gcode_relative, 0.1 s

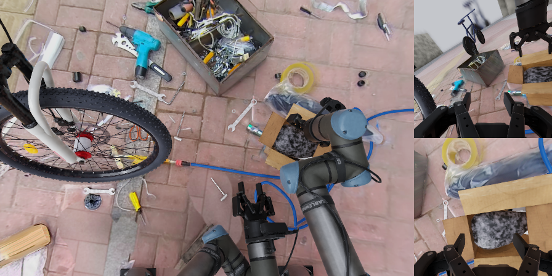R 570 -296 195, 9 5 -99, -60 -80 -10, 87. L 393 -102 269, 95 7 -30, -8 -88 -47, 65. Camera 424 33 1199, 13 0 -99, -2 -100 0

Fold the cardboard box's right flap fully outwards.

T1 G91 G1 X-5.5 Y-8.7 Z-5.8 A-2.6 B2.2 C0.3 S87.4
